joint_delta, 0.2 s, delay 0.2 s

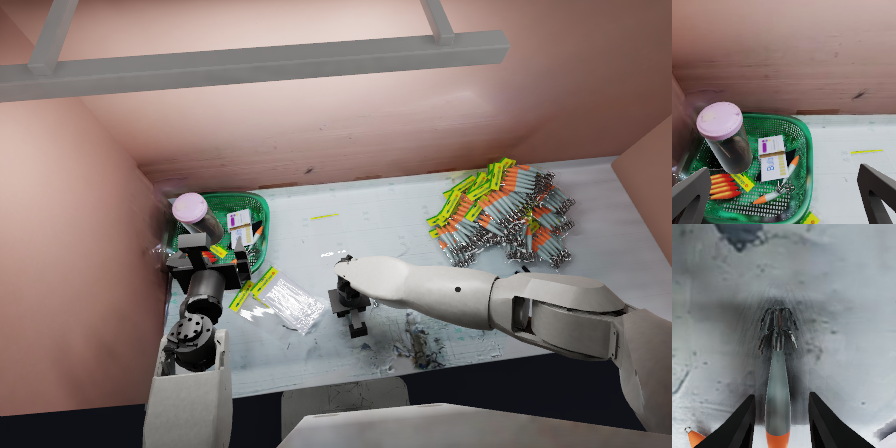R joints -34 -21 89 69 57 36 57, 355 -13 23, -22 -3 -98, -14 99 0, 32. L joints -32 3 4 -126 3 27 -1, 436 258 370, 92 4 -39, 4 -100 -2, 90. Torso joints -49. Base. Head -6 66. Camera 167 52 977, 44 -5 -90, -8 -100 1

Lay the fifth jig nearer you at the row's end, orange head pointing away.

R495459487590460490559501 L500500500500500500500499 B500500500
